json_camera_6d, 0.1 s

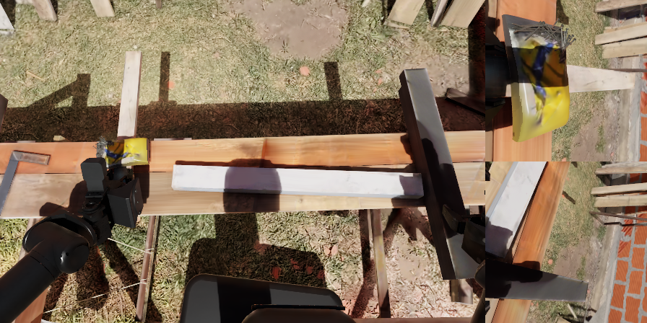R 489 75 844, -32 -51 80, 92 -36 13, 105. L -333 36 1029, -2 -49 87, 100 -3 1, 47. Camera 1014, 0 -33 -94
{"right": {"position": [0.489, 0.075, 0.844], "rotation": [-0.222, -0.783, -0.582, 0.923, -0.362, 0.135], "gripper": 0.105}, "left": {"position": [-0.333, 0.036, 1.029], "rotation": [-0.017, -0.872, -0.489, 1.000, -0.025, 0.010], "gripper": 0.047}}

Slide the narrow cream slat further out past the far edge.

{"right": {"position": [0.489, 0.075, 0.844], "rotation": [-0.222, -0.783, -0.582, 0.923, -0.362, 0.135], "gripper": 0.105}, "left": {"position": [-0.333, 0.044, 1.034], "rotation": [-0.017, -0.879, -0.476, 1.000, -0.025, 0.011], "gripper": 0.003}}
